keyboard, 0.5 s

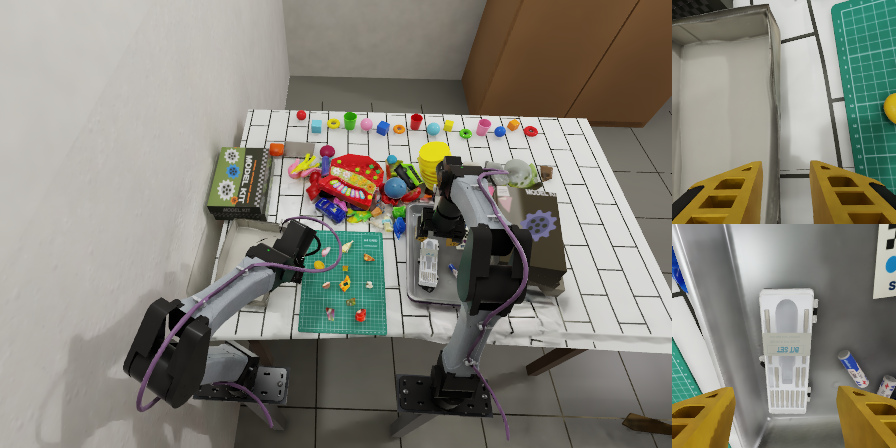R 264 852 521, -2 100 1, 99 2 -17, 56. L -127 858 455, -15 84 52, 96 25 -13, 24. Camera 946, 1 83 55, 100 -1 0

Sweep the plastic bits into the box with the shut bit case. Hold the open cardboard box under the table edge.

R> x1
